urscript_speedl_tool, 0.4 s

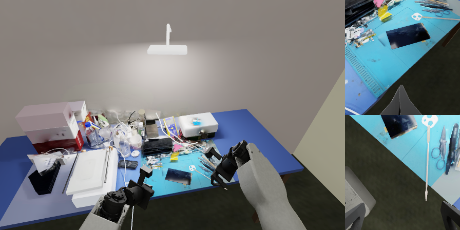R 195 655 448, -27 94 21, 61 0 79, 89. L -95 658 391, 41 65 64, 84 0 -54, 0. Base. Camera 807, 0 59 81, 100 1 0

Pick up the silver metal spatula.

speedl(in_tool([0.000, 0.000, 0.000, 0.00, 0.00, 0.00]), a=5) # right
rq_move(2) # right
speedl(in_tool([0.000, 0.000, 0.000, 0.00, 0.00, 0.00]), a=5) # left
rq_move(255) # left
set_base([0.052, 0.000, 0.000])
